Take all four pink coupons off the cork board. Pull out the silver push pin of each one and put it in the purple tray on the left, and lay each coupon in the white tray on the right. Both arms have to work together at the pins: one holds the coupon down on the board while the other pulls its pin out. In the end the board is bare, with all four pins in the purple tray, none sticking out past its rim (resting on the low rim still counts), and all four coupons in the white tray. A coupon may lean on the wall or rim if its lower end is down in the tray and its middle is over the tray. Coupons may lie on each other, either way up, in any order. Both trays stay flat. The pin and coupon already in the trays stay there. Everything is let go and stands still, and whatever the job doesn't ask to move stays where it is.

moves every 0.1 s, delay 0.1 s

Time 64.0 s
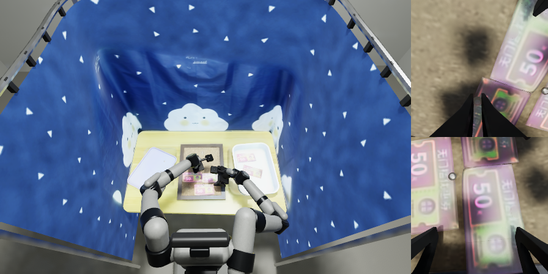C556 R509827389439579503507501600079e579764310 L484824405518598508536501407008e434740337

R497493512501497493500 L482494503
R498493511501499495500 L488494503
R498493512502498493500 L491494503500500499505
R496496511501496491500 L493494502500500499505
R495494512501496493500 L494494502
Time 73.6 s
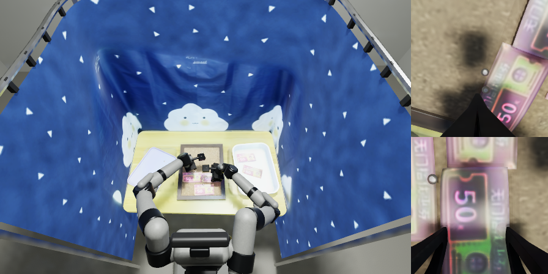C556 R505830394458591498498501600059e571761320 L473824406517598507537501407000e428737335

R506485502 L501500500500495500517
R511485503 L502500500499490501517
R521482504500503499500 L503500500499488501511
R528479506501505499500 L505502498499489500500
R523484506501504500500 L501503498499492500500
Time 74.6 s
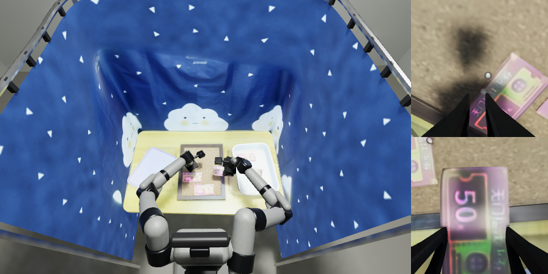C556 R525815398459591503508501600059e582752317 L475823406514598511558501419016e430742336

R526499503500504501500 L501502499499493500500
R537502504500505500500 L499503499499492500500
R526502504500503500500 L502503498499495500500
R525504502500503500500 L500503498499494501500
R529503503500504500500 L501501499499493501500
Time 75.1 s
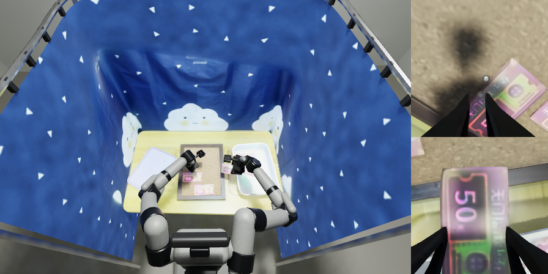C556 R537814401458591506514500599059e586749314 L475823406513598512566500425016e432745336

R539504505500506499500 L501502498499492500500
R527503503500504499500 L501503498499495500500
R523503502500503500500 L500504497499495500500e503500501
R529502504500504501500 L501502498499493501500e505501501
R539503505500506500500 L498502500499492501500
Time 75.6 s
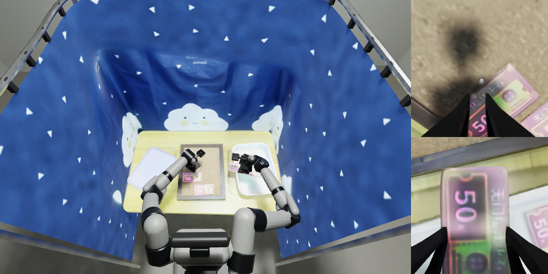C556 R550814403459591509521500598059e588748312 L476823406512599512574499433016e434749336

R526503502500503500500 L500501500499495500500
R522506502500503500500 L500504497499495501500
R528507503500505501500 L499504497498492501500
R537508504500507500500 L501504497498492500500e506506500
R523506502500504500500e499506499 L502503497499495500500e503499501
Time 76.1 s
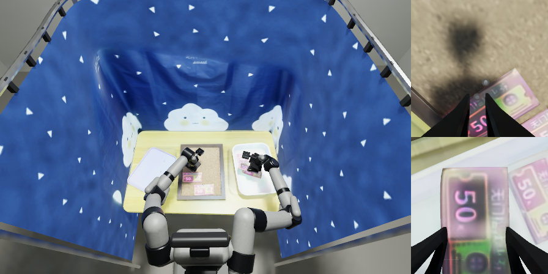C556 R566815406460591513531500595059e588748311 L476823407510599513581500442016e436752336

R511518501e494513502 L500504499499495501500
R507533500 L500504500500494501500
R506530498 L502502499500495500500
R502524497 L502510495498494501500
R500518500 L505514496498492500500
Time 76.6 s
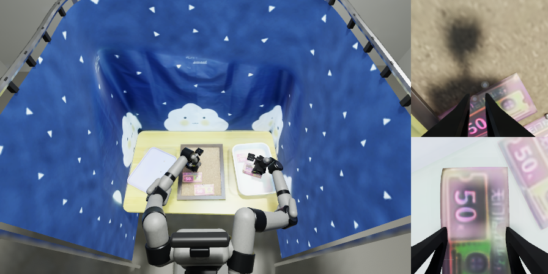C556 R572825406459590513534501594059e586753312 L476824407507599514587501450016e438754336

R500516501 L506513496498493500500
R501515501 L503514494498495500500
R501509501500499499523 L501508497499497500500
R501504501501499499523 L500503498
R501501501501499499513 L499502499
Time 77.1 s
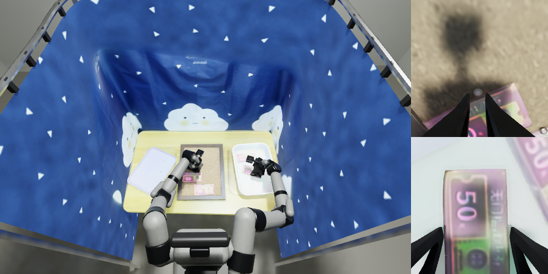C556 R572830406459590512533502594074e583755314 L478828406506599514590501457016e443759335

L499502499
R502501500 L499502499
L499502499
R501492500 L499501499
R501484500
R501476500
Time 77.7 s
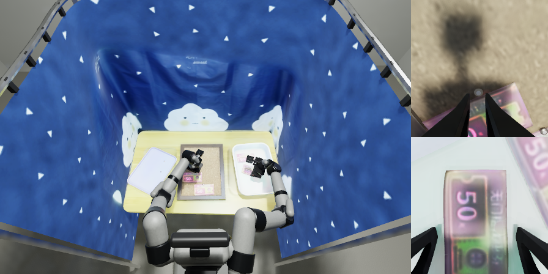C556 R572829406460591513532501595080e584755313 L478828406506599514591500458016e443759335

R501476500
R501479500
R500483499
R499487498
R499491499
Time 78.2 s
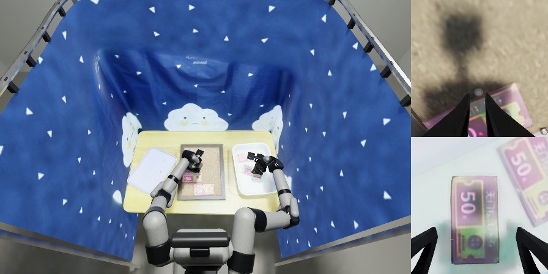C556 R573819407461591514532500595080e587750312 L478828406506599514591500458016e443759334

R500492499
R499493499
R499493499
R499493499
R499493499
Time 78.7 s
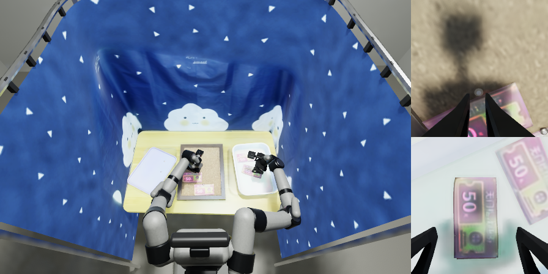C556 R573816407461591514532500595080e588749311 L478828406506599514591500458016e443759334

R499493499
R499493500
R499495500
R499497500
hold
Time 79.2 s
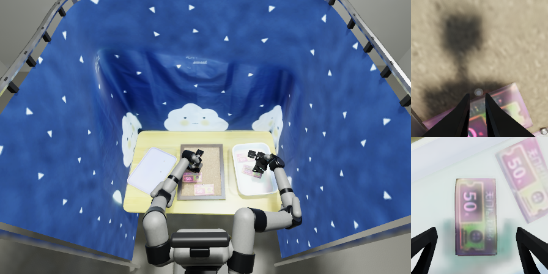C556 R573814407461591513532500595080e589748311 L478828406506599514591500458016e443759334

R499498499
hold
hold
hold
hold
L500504499
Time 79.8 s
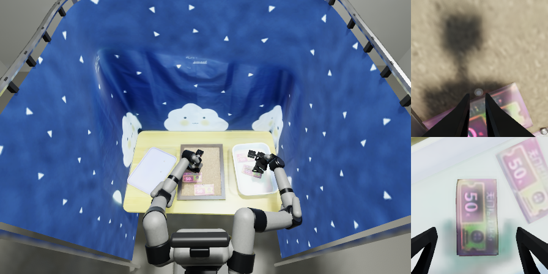C556 R572814406460591513532500595080e589747311 L478828406506599514591500458016e443759334

L501506499
L501508498
L501507498499501500500
L501507498
L500506500
L500502502
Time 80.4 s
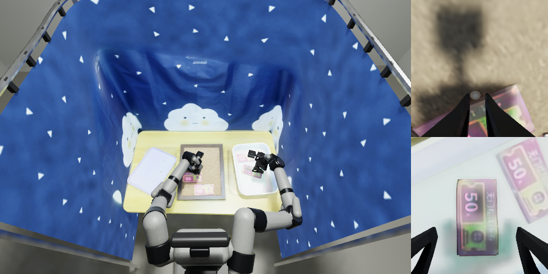C556 R572814406460591513532501595080e589747311 L478832405507599512591499458016e443759334

L500503500
L500504500
L500503500
L499503500
L499502499
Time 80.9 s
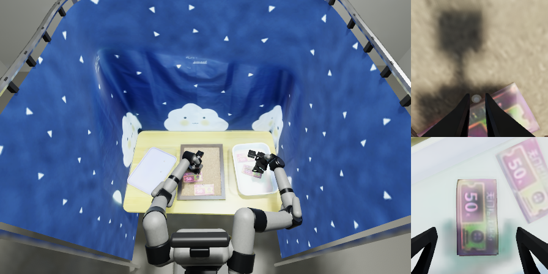C556 R572814406460591513532501595080e589747311 L479832406507599513591499458016e443759335

L499502499
L499502499
L500502499
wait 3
R492501499500499501495 L500497500
R483501498500499502495 L501492500
R472503495501498503495 L498491499
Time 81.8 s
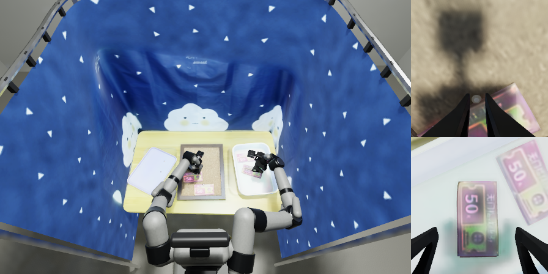C556 R571813407459590513532501595077e589748311 L479832406506599513590500457016e443759335

R466504494501497504495 L497490499
R468508491500497504495 L495491501
R469509491500498504495 L496495501500502500507
R466506493500498504495 L497497500500506500507
R463506493500497504495 L497496501501508500500
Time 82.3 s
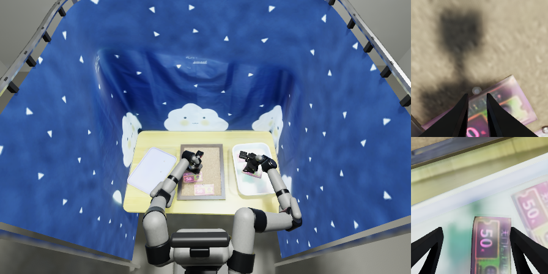C556 R555812404453587513528500596066e589749309 L478830404507599511589499455020e442759334

R476505495500498503495 L496494505502505500500
R475506495500498503495 L496494505502505500500
R470506494501499503495 L498496503501507499500
R460506492501497504495 L498496503501508499500
R474506494500498503495 L496495505502505500500
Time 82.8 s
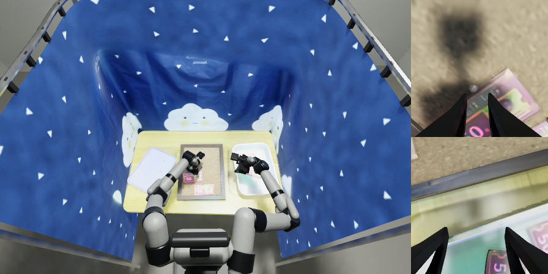C556 R540813402448584512524501597056e588752309 L478830404510599511583498444022e438754335

R477505495500499503495 L496495504501505500500
R470505494501498503495 L497497502501507500500
R461504493501497505495 L497496503502508500500
R473505494500498503495 L496496504501505500500e496485503
R477505496500498502495 L497495503501505500500e497485503
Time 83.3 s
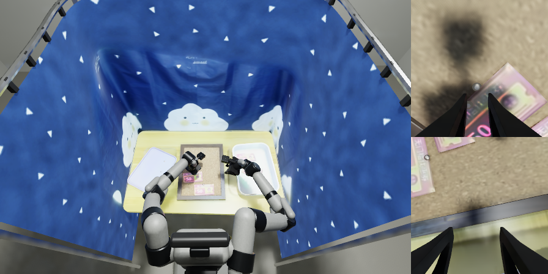C556 R525813399442581510519501598046e585757310 L477830404511599511575499434022e435749336

R471504496501498503495 L498494504501506499500
R461505494502497504495 L497497502501508499500
R475503496501498502495 L496497503501505500500
R477505496501498502495 L496496503501505500500
R471506495501498503495e488515501 L498496503502507500500
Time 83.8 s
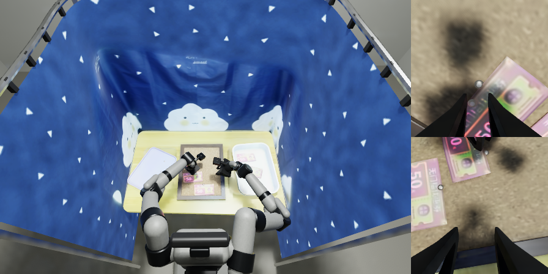C556 R512814396437577509516502599035e581761312 L476829404514599510568498426022e434744337

R461506493501497504495 L497497502502508500500
R473506493500498503495 L498497503501505500500
R477509496501499502495 L498496503501505499500
R474514497502499502495 L498496503501508499500
R466516495501498503495 L495498502501508500500
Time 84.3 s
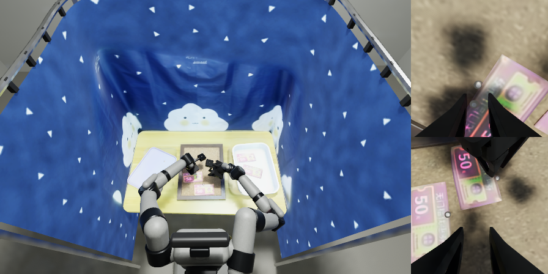C556 R499816394433574508512501599025e576766313 L476829404516598509558498419022e432741336

R477515494500499502495 L497496503501505500500
R483513498501499501495 L498496503501505500500
R484515499501499500495 L498497502501506500500
R484515499501500501495 L497498502501505500500
R483512496501499501495 L497497502501504500500
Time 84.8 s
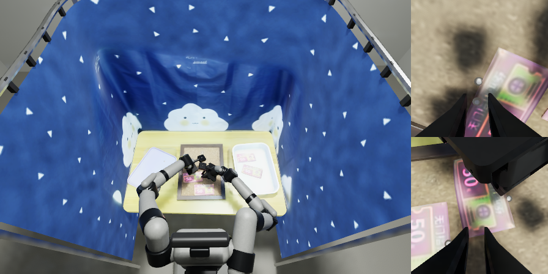C556 R488822392431572506510502599015e569771314 L475829404517598508549499413022e431739336

R489512497501499500495 L499497502501503499500
R491510498501499500495 L500497502501503500500
R493509499501500500495 L500497502501504500500
R493508499 L500497502501504499500
R494507498 L498496502501504500500
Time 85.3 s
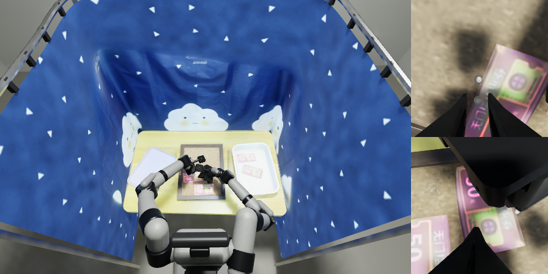C556 R483825391430571506510501600000e566773314 L474829404519598508543499410022e430738336

R494507498 L498497502500504500500
R495508499501499500500 L500497502501504500500
R495508498 L499497502501503500500
R496507498 L498498502501503500500
R496505498 L498497502
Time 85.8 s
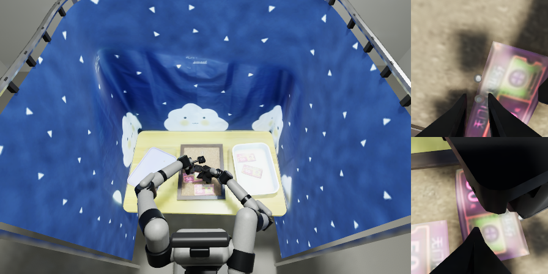C556 R481826391430571506509501600000e565774315 L474829404519598507537499407022e429737336

R498505499 L499497502
R499505499 L499497502
R499505499 L501497502
R499504499 L501498501
R499503498
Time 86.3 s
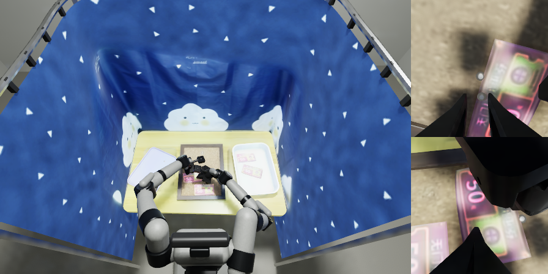C556 R481827391430571506509501600000e564774314 L473829404519598507536500407022e429736336

hold
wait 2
R500503500 L499502499
R500505500 L498504497
R501506500 L497506497
R501504500 L497506497
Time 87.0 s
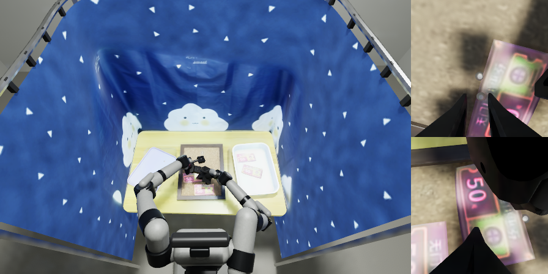C556 R481829391430571506509500600000e564774314 L473829404520598507536500407022e428736335

R501504500 L498507497
R500503501 L498507499
R500502501 L499505499
R500502501 L499505499
R500502500 L499505500
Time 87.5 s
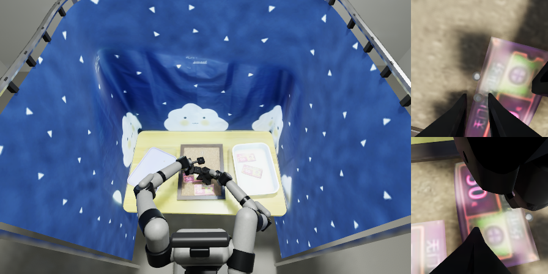C556 R481830391430571506509501600000e563775314 L473830403520598507535500406022e428737335

L499504500
L499503501
L499502501
L500502500
L500502500
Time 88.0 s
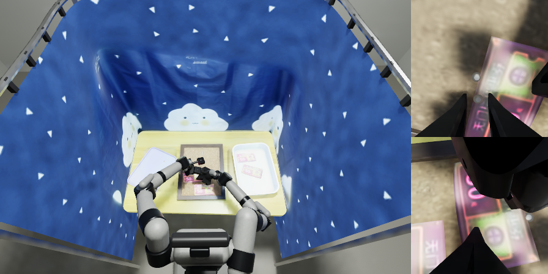C556 R481831391430571506509500600000e563775314 L473831403520598507535500406022e428738335

hold
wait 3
L500501500
L500502500
hold
hold
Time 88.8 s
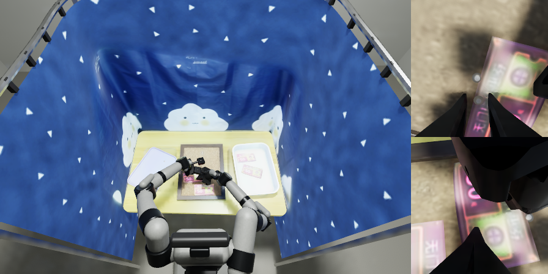C556 R481831391430571506509500600000e563775314 L473832403520598508536500407022e428738335

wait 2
L499501500500499500495
L500501500500499500495
L500501500500499500495
L498501500500500500495
L498501500500500500495
L498501500500499500495
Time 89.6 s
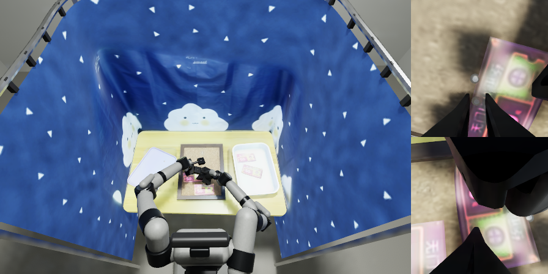C556 R481831391430571506509500600000e563775314 L474832403520598507535500406015e428738335

L499500501500499500495
L498501500500499500495
L497501500500499501495
L499501499499500500495
L499501499499500500495
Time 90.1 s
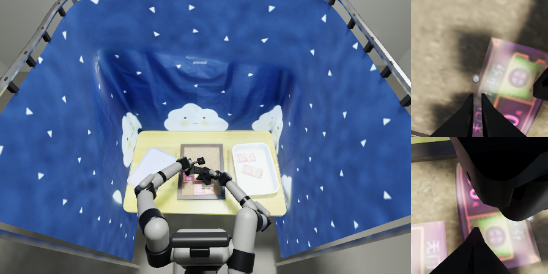C556 R481831391430571506509500600000e563775314 L474832403520598508536500407008e428738335

L498500500500500500495
L498500500500500500507
hold
hold
hold
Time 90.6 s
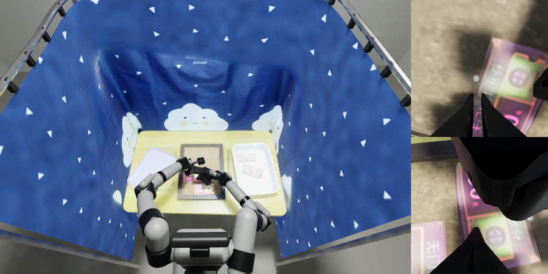C556 R481831391430571506509500600000e563775314 L474832403520598508536500407008e428738335

L500498500
L500497500
L500495500
L499493500
L498493501
L499493500
L499494501
L499495501
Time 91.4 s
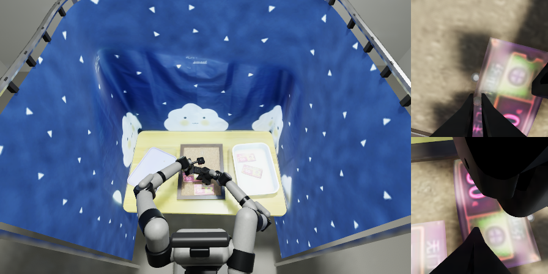C556 R480831391430571506509500600000e563775314 L473831403520598508536500407008e428737335

L499497501
L499497501
L500497501
L500497501
L499497501
L499498501
hold
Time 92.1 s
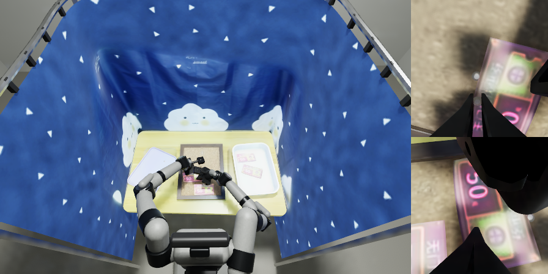C556 R480831391430571506509500600000e563775314 L473830403520598508536500407008e428737335

hold
hold
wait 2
L495497499
L490495498500499500500
R500493501 L477494498500498500500
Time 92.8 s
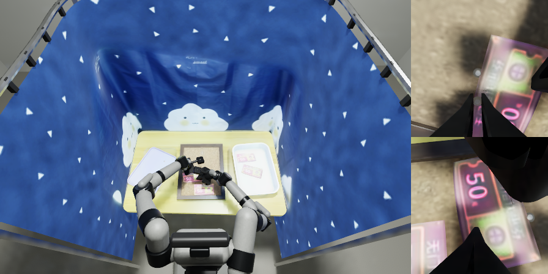C556 R480831391430571506509500600000e563775314 L472829403520598508536500407008e426736335

R501485501 L468494498500497500500
R499484502500499498540 L462496499500497501500
R496486503500497496540 L463498498500497500500
R495490503500497496540 L478499498
R493493505501496494540 L477500497500499499500
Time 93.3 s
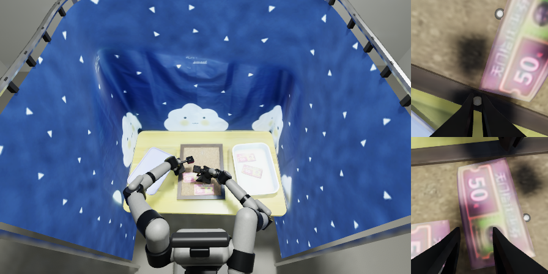C556 R480827391432573504508501600039e564773316 L455827402518598509541500409008e418732330

R492496506501494490537 L473500497500499499500
R493496506501495493521 L476500497
R493495508501496493506 L474500497500497500500
R493499507500495490500 L472500497
R494499506500496492500 L477500498500498499500
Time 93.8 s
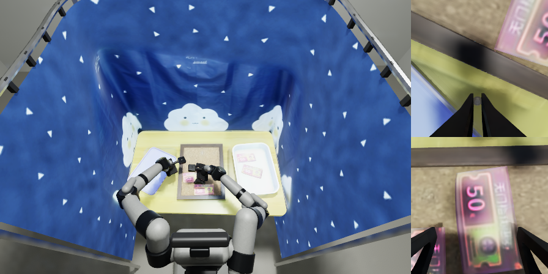C556 R477826392442582499499500600082e560768323 L443827401518598509544500410008e413730327

R492495507501495493500 L473500498500498500500
R494499507501494490500 L471499499500498499500
R494500506500496492500 L476500498
R493499506501497495500 L470503498500497500500
R496504505501497494500 L472504499
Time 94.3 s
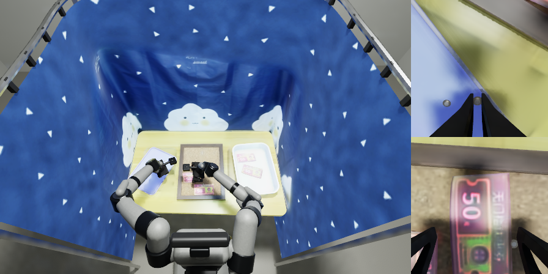C556 R474826394453588495491500600082e553763329 L429827399518598509547500412008e408728323

R498505502500498496500 L480503500
R497502501 L483506500
R499503502 L488507501
R500503502 L493508501
L496509500
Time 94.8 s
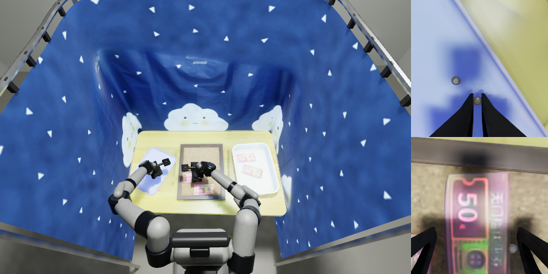C556 R473829395457590494489501599082e550763331 L420830398518598510548500413008e406729321

R499499502 L500505502501500500515
R499499502 L503501502501500499515
L503499503501500499510
L502499503
L502499503
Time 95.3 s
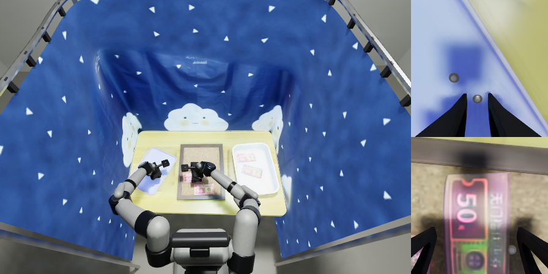C556 R473829395457590494489501599082e550763331 L419832397518598509549499413022e406731321

L501499503
L501499502
L502494502
L501489501
L500488500
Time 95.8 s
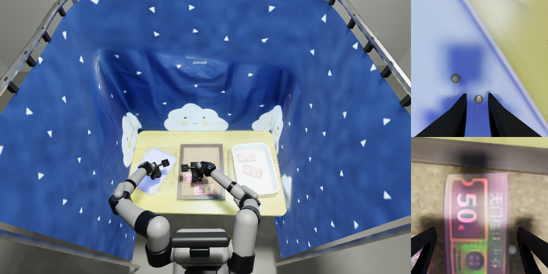C556 R473829395458590495489501599082e550763331 L419832398518598510549500413022e406731321

L499488500
L498493498
L498496496
L499495497
L499497497
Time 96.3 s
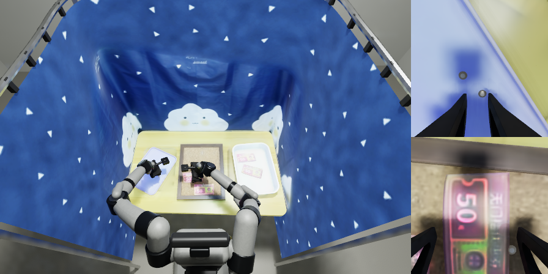C556 R473829395458590495489501599082e550763331 L419827399518598512549501413022e405728321

L500497497
L499496496
L499495496
L499497497
L499500497
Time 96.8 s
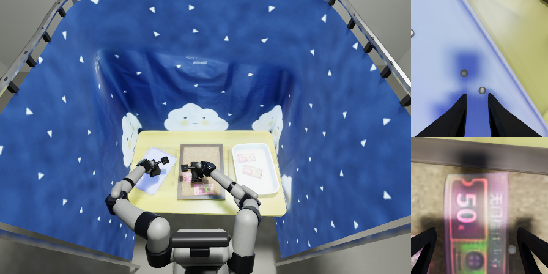C556 R473829395458590495489501599082e550763331 L419825399518598512549501413022e405726320

L500501496
L500501496
L500501496
L500500498
hold
